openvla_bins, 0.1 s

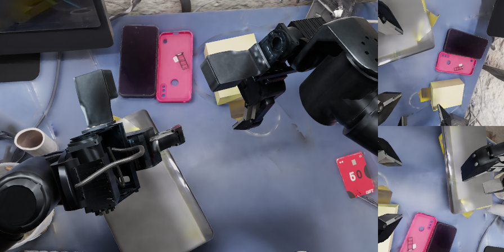R 74 -38 783, -41 41 82, -38 -89 26, 81. L -60 21 744, 29 -18 94, 92 -21 -33, 91. Camera 860, 0 -28 -96

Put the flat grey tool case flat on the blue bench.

118 141 125 127 126 123 192 116 142 125 127 124 119 214
